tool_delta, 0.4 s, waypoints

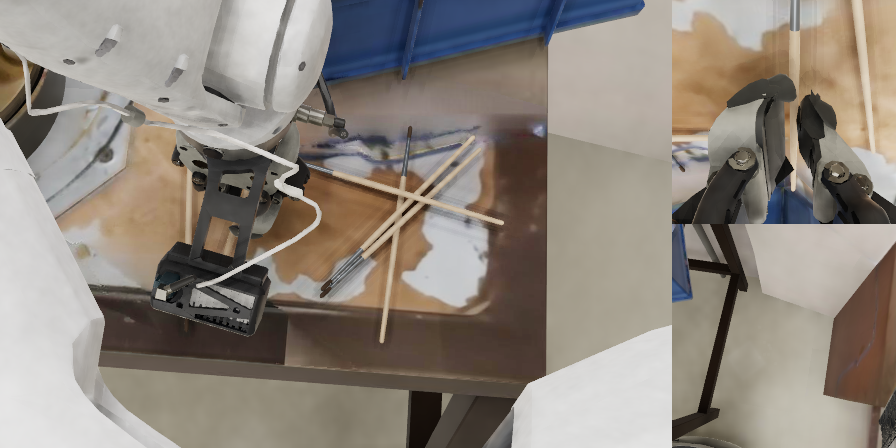R 466 547 442, -8 57 82, 99 -1 10, 120. L -21 812 371, 2 100 4, -96 1 26, 3. Camera 845, 5 92 40, 100 -6 0

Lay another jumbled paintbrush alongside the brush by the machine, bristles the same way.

L507515503499502487497
